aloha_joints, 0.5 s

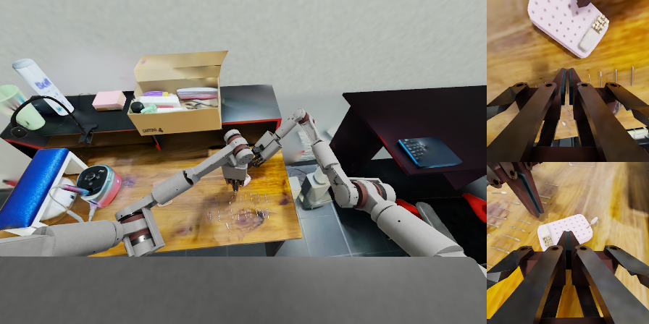R joints 148 -98 -84 -23 33 98 -112, 584 -13 43, -31 63 -71, 90 44 1, 0. L joints -114 -104 149 -84 -13 107 -55, 498 22 39, 3 0 -100, -15 -99 0, 4. Torso joints 625. Base. Head 0 55. Camera 114 -3 765, 58 -1 -82, 0 -100 1
[-1.992, -1.820, 2.602, -1.472, -0.220, 1.871, -0.954, 0.05, 2.582, -1.708, -1.472, -0.401, 0.570, 1.708, -1.951, 0.00, 0.625, 0.000, 0.000, 0.000, 0.000, 0.958]

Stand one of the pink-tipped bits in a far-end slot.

[-1.931, -1.759, 2.730, -1.647, -0.056, 1.857, -1.042, 0.04, 2.576, -1.710, -1.478, -0.410, 0.564, 1.709, -1.950, 0.00, 0.625, 0.000, 0.000, 0.000, 0.000, 0.956]
